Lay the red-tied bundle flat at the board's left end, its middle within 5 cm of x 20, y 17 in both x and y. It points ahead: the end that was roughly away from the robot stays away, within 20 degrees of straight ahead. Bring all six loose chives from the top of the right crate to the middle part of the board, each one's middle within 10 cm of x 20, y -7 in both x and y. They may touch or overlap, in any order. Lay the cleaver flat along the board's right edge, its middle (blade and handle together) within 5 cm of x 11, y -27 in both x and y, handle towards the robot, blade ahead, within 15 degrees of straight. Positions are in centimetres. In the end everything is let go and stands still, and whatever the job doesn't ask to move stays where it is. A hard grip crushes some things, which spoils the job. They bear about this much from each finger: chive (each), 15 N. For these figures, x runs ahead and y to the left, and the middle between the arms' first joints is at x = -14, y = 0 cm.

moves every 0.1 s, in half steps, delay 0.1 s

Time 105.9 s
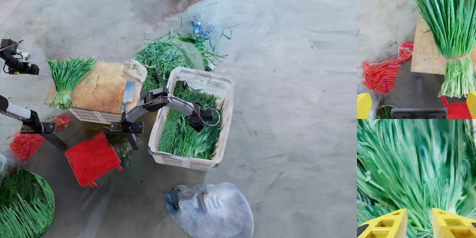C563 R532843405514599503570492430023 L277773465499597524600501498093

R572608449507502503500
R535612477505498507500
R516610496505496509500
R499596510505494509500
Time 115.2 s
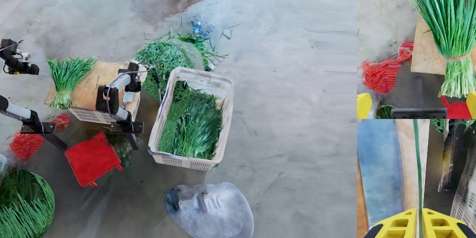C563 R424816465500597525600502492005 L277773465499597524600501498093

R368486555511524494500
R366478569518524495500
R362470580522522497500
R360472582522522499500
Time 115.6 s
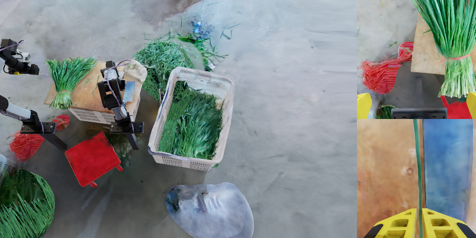C563 R400818469502598520600499494005 L277773465499597524600501498093

R356474581522520501500
R364494570520518501500
R373512560520516501500
R406526548518516501500
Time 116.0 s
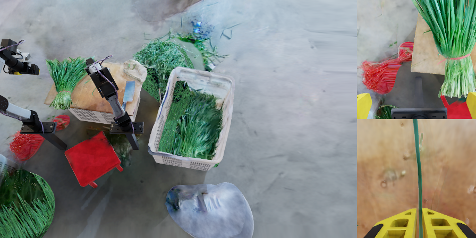C563 R376820477504597523600498493005 L277773465499597524600501498093

R429532540518514501500
R455522537519514503500
R463512538519512503500
R467502537521510505500
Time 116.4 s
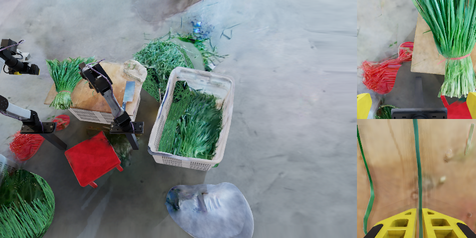C563 R366830478506597522599496490005 L277773465499597524600501498093

R471498534519508505500
R476488532519506503500
R480486529517506504500
R482484529515504504500
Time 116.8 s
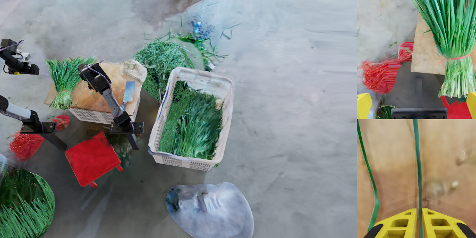C563 R364832479507597524599496488005 L277773465499597524600501498093

R482484529515504506500
R482484529515504506500
R482484529515504504500
R485484524512502502500
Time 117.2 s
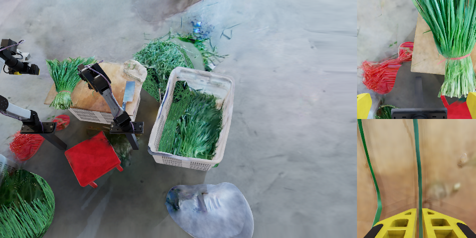C563 R363832480506596526599497487005 L277773465499597524600501498093

R492486515508502501500
R501490506
R506494501
R506494499
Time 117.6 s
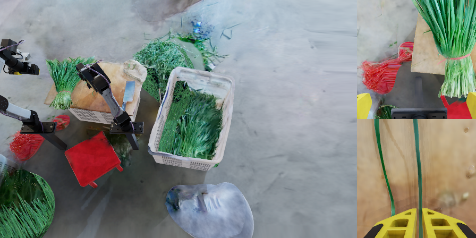C563 R361831483505595530599499487005 L277773465499597524600501498093

R504494497
R504496497
R504496497
R502496498
R502496498
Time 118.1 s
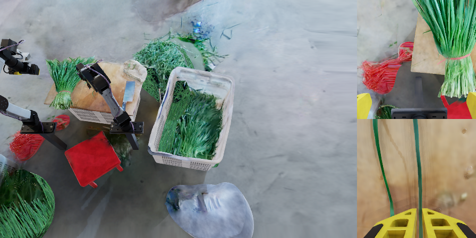C563 R361831483506595530599499486005 L277773465499597524600501498093

R502496498
R500494500
R500494500
R498494502
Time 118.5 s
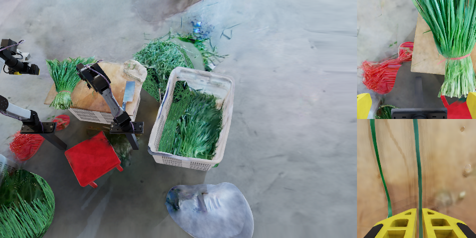C563 R362831482506595529599498486005 L277773465499597524600501498093

R498494502
R498496502
hold
hold
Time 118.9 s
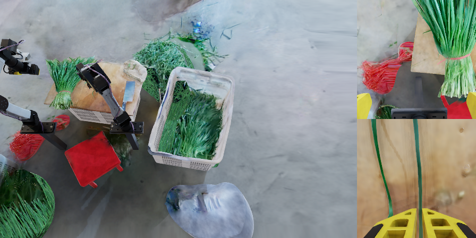C563 R362830483506595530599498486005 L277773465499597524600501498093

hold
hold
R498500500500500500515
R498500500500500500515
R500500500500500500510
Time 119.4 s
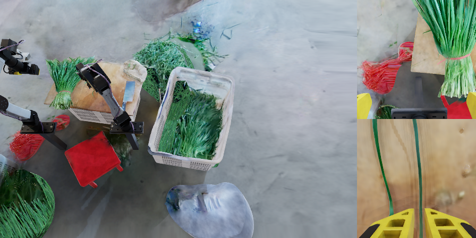C563 R362830483506595530599498486014 L277773465499597524600501498093

hold
hold
hold
R508474497
R512446498498502498500
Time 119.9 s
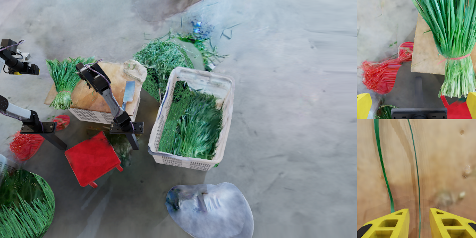C563 R362830483506595530599498486019 L277773465499597524600501498093

R549422489495504497500
R584412482495506495500
R634444463491506491500
R662482447484504486500
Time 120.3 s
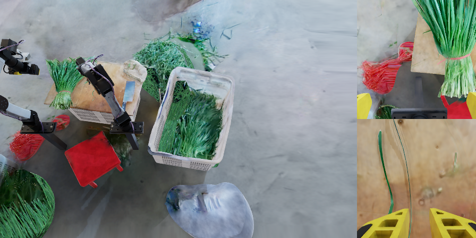C563 R368816484505594533598501483019 L277773465499597524600501498093

R674520431480500485500
R668528432478496485500
R659522437482494488500
R652516444485492492500
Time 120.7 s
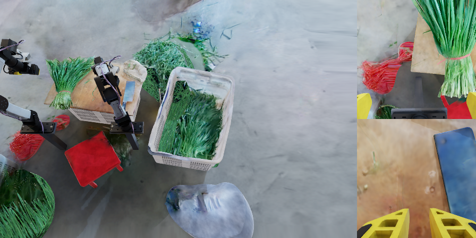C563 R397814476513596527597494475019 L277773465499597524600501498093

R650516444485490492500
R650518444485488494500
R648520445483486494500
R646520445483484494500
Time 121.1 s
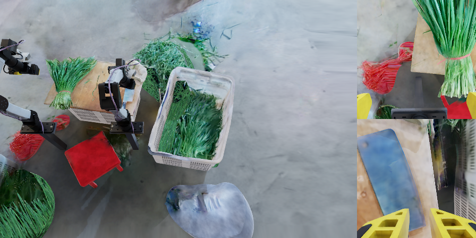C563 R424814469518596523594489468019 L277773465499597524600501498093

R640522446485482496500
R636524446485482496500
R634528445488480498500
R634532447490480497500
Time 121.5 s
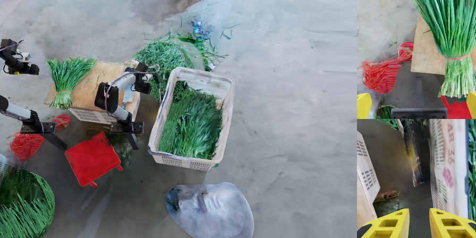C563 R451814458523596516592484465019 L277773465499597524600501498093

R634538445492480497500
R636538446495482497500
R638538444497482494500
R639540442499482492500
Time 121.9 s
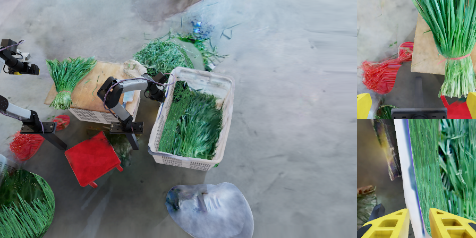C563 R473820445523597508591481464019 L277773465499597524600501498093

R634546434499484492500
R629552429499484490500
R624558422499486490500
R621562416499486490500
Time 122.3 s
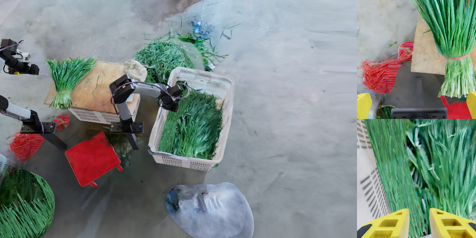C563 R493826430526596504590477463019 L277773465499597524600501498093

R621564412499488490500
R621566412499488490500
R621568410499488490500
R618570408499490490500
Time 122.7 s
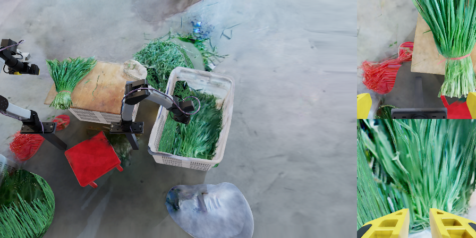C563 R512835412529596500589473462019 L277773465499597524600501498093

R616572407499490490500
R614574405499492492500
R610578408499492492500
R608584408499494494500
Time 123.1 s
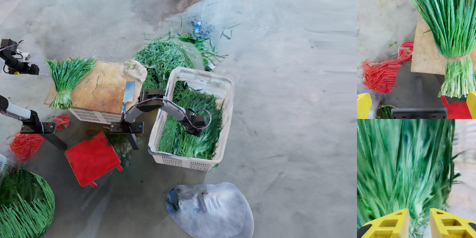C563 R531844394534594497586467461019 L277773465499597524600501498093

R591594429499494496500
R577604447502492498500
R549608477502492502500
R535606493505492503500
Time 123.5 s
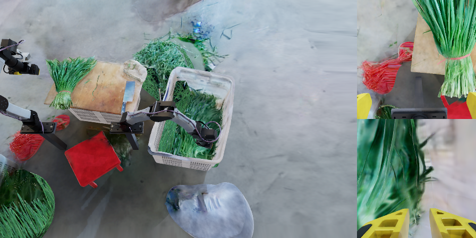C563 R548855379538592493584462461019 L277773465499597524600501498093

R521594507507492505500
R518584510507492503500
R510572513507492503500
R504568514507494503500
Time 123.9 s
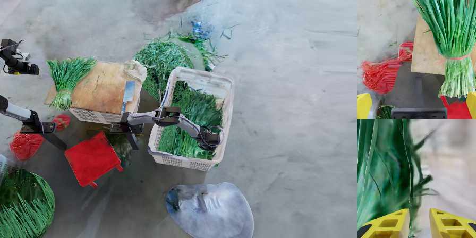C563 R553864377538592493584462462019 L277773465499597524600501498093

R500564514507494503500
R500560514507494503500
R498556514507494503500
R498552514507494503500
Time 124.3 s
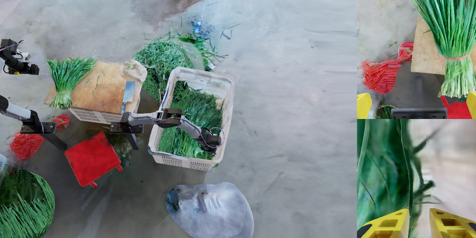C563 R555868377538592493584462462019 L277773465499597524600501498093

R494548515507494503500
R490546516507494503500
R488544516507494505500
R488544518507494505500
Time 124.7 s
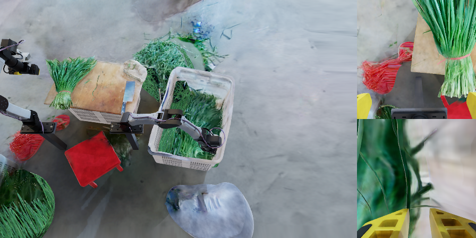C563 R556869377538592493584462462019 L277773465499597524600501498093

R488544518507494505500
R486544516507494505500
R486542516507494505500
R492526511505496503500
R497512508
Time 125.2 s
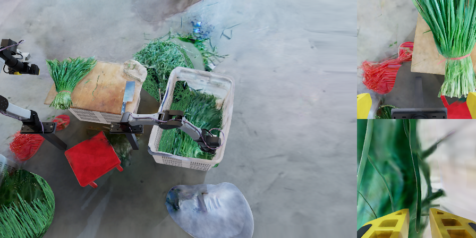C563 R555873378537593495585464463019 L277773465499597524600501498093

R497512507
R495512507
R495512507
R495512507
R493512507
R493514507502500502486
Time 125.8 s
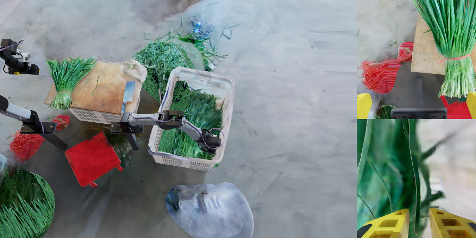C563 R555873378537593496586464463019 L277773465499597524600501498093

R491518507502500502486
R490516503500500502494
R488512502
R486512502
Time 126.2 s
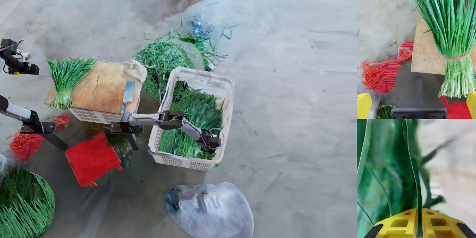C563 R556874379539592497585463463005 L277773465499597524600501498093

R486510502
R478488503
R468468503
R454432504
R442396504499500508500
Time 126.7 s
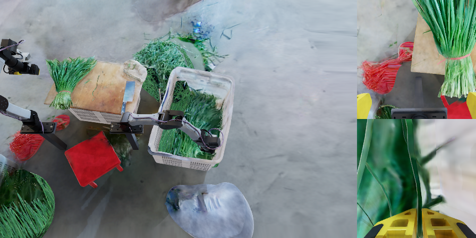C563 R555874379540591497585461463004 L277773465499597524600501498093

R446376502499502506500
R467362497
R497380490495502493500
R506410487495502493500
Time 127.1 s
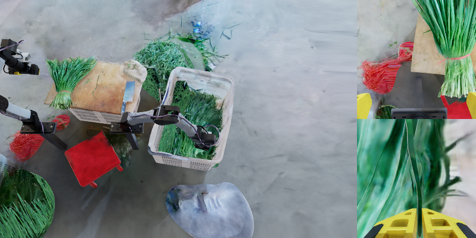C563 R545864381534594499587468463004 L277773465499597524600501498093

R504442487495502495500
R498456488
R500456488
R502454488495502497500
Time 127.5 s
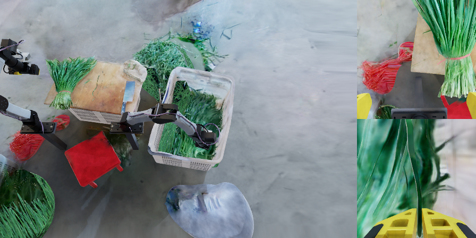C563 R545860381535594499587467463004 L277773465499597524600501498093

R508452487495502495500
R510458488495502493500
R509472491495502495500
R501494494
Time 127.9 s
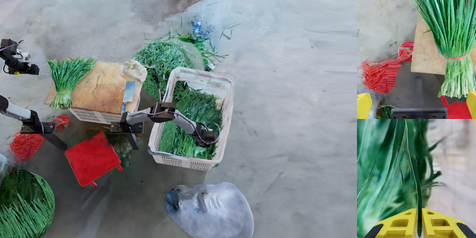C563 R546855381537593498586465464004 L277773465499597524600501498093

R497508496
R496512499
R496510501
R496510501
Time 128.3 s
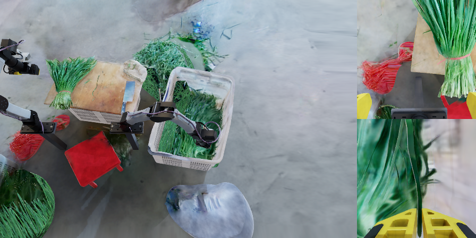C563 R546853380537593496586464464004 L277773465499597524600501498093

R498510500
R500508500
R500508502
R500508502
R500508500
R500508500
R500508500
R500506502
R500506500
R500504500
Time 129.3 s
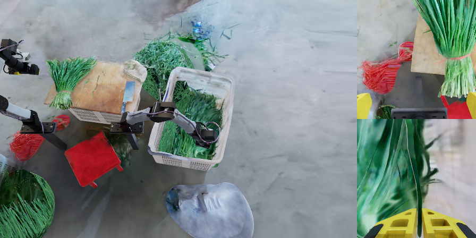C563 R546854380537593496586465464004 L277773465499597524600501498093

hold
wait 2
R486490516502498502500
R468482533503496504500
R436464564505494507500
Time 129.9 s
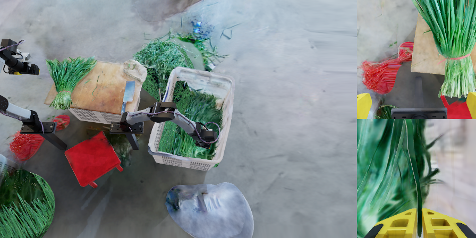C563 R544856381536593497587466464004 L277773465499597524600501498093

R420432588507492507500
R421398610508490501500
R420384616510492499500
R407394616510492503500
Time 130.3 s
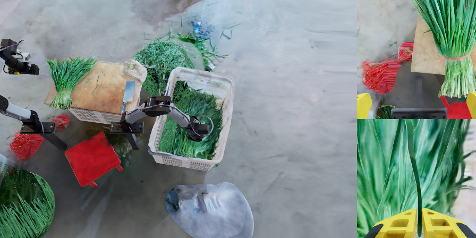C563 R530851394529596501591473468004 L277773465499597524600501498093

R393410616511494508500
R385420615512494512500
R379424616512496514500
R377424614512496516500
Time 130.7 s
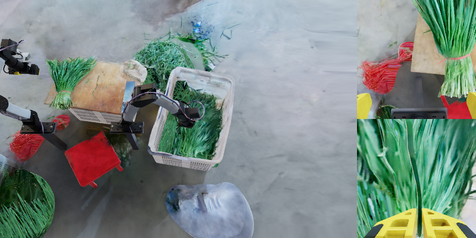C563 R515838412526596506593476474004 L277773465499597524600501498093

R375424613512496516500
R368428610513498518500
R361432605513498520500
R352440596511498523500
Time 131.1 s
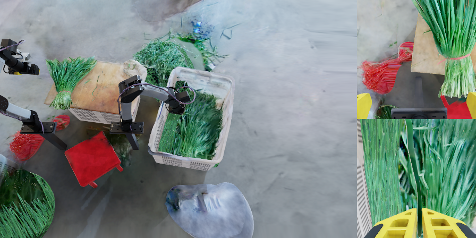C563 R498827431521597512596481480004 L277773465499597524600501498093

R345446589511500523500
R338456580509502521500
R332462570507504519500
R329468561506506515500
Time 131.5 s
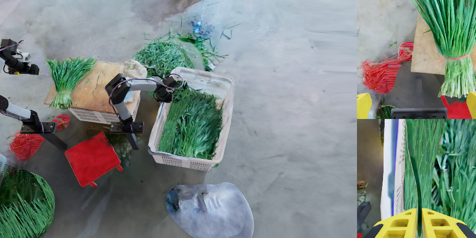C563 R477819448514597518598488486004 L277773465499597524600501498093

R329474550504510514500
R332482538502514512500
R336488529499516510500
R339496521499518508500
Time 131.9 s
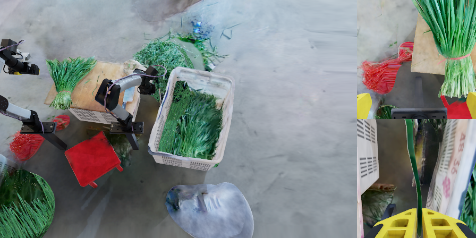C563 R449816459507598521599494492004 L277773465499597524600501498093

R343498516499520506500
R347498518501522504500
R353496521502524502500
R356496524502524502500
